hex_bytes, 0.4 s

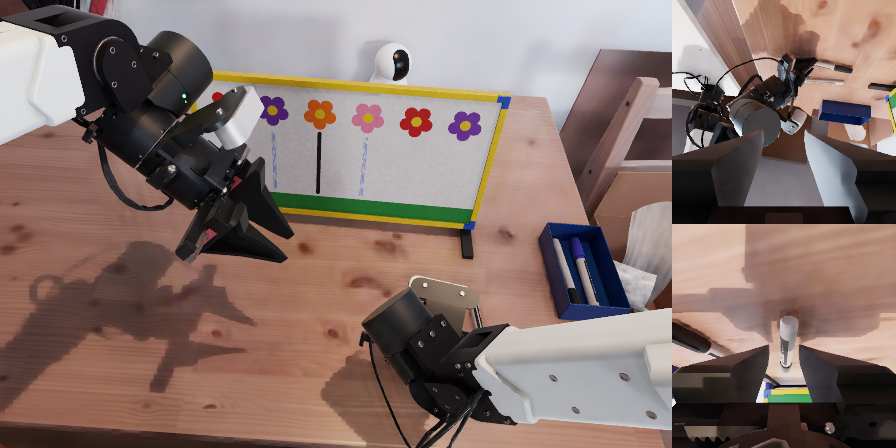R 138 571 288, 17 76 63, -97 0 25, 28. L -48 369 289, 71 67 -20, 13 16 98, 33. Camera 586, 2 76 65, 100 -3 0

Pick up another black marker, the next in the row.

7F68077FF7FE7F47FFFFF8008008008008008009BE
